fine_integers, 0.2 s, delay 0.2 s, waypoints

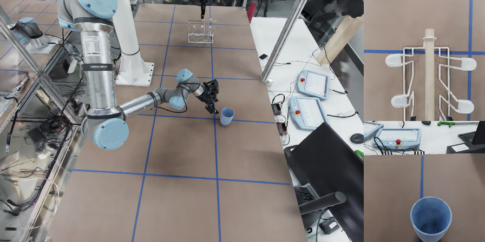R 591 -427 154, 67 -2 -74, -2 -100 1, 88. L 502 518 212, 0 0 -100, 1 -100 0, 40. Camera 416 -1134 1018, -3 57 -82, 100 6 0
59056,-42668,15385,29229,-231,11199,8760,50223,51787,21204,-31395,-151,74,3952

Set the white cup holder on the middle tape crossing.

59009,-42664,15330,29214,-156,11285,8760,50314,51932,20482,-31463,-168,15,3929
